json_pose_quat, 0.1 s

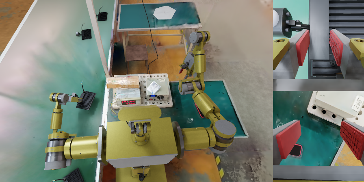R 527 -377 354, -7 18 -98, 94 34 0, 58. L 529 500 100, 42 -17 -89, -30 -95 3, 30. Camera -192 18 1323, 53 -2 -85, -7 -100 -2
{"right": {"position": [0.527, -0.377, 0.354], "rotation": [0.081, -0.572, -0.814, -0.054], "gripper": 0.058}, "left": {"position": [0.529, 0.500, 0.100], "rotation": [0.052, 0.961, -0.144, 0.229], "gripper": 0.030}}

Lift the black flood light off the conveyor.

{"right": {"position": [0.529, -0.376, 0.357], "rotation": [0.077, -0.571, -0.815, -0.056]}, "left": {"position": [0.532, 0.499, 0.164], "rotation": [0.049, 0.959, -0.145, 0.239], "gripper": 0.000}}
